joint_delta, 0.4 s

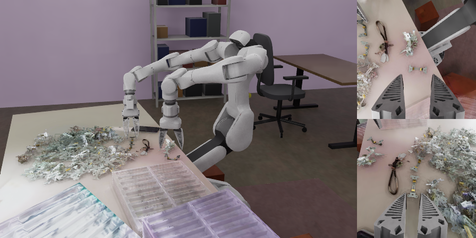R joints -25 -58 -69 -88 21 -33 62, 560 -194 24, 10 43 -90, 97 -23 0, 46. L joints -14 53 112 -119 -17 35 -66, 431 137 82, -5 -10 -99, -90 44 0, 96. Camera 955 1692 827, -32 -88 -34, -94 34 0

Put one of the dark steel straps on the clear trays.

R500500500500500500500501 L484463535500500488519501
